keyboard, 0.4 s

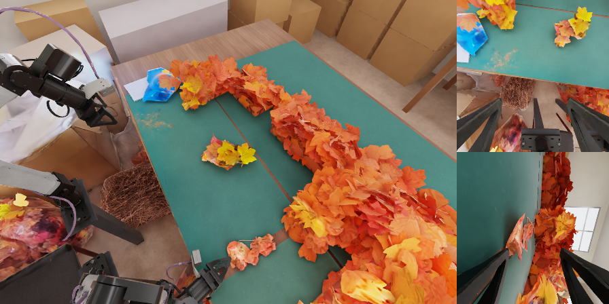R -11 783 67, 73 21 65, 15 -98 14, 70. L -399 519 486, 39 88 28, 60 -1 -80, 90. Camera 838, 0 84 54, 100 0 0

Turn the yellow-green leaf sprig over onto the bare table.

R> a33 r28 s33 i1 e2 j2
